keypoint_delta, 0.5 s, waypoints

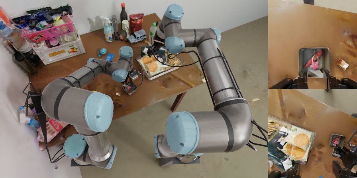R 113 717 654, -18 97 17, -69 0 -73, 68. L -44 960 600, 0 100 0, -83 0 -56, 36. Camera 1055, 0 87 49, 100 0 0

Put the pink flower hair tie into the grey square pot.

R500500500500500500500500500 L500495500496501497504500502
